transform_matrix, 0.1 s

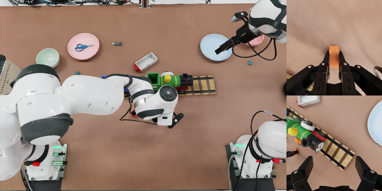R 444 -362 242, -1 45 -89, 52 -76 -39, 83. L 173 -76 16, 0 0 -100, -67 75 0, 20. Camera -94 16 1035, 36 1 -93, -1 -100 -1
right matrix: 0.855 0.519 -0.009 0.444 0.466 -0.760 0.452 -0.362 0.228 -0.391 -0.892 0.242; gripper: 0.083
left matrix: -0.745 -0.667 -0.001 0.173 -0.667 0.745 0.002 -0.076 -0.001 0.002 -1.000 0.016; gripper: 0.020

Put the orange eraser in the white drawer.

left matrix: -0.652 -0.758 -0.002 0.191 -0.758 0.652 0.004 -0.067 -0.002 0.004 -1.000 0.097; gripper: 0.000
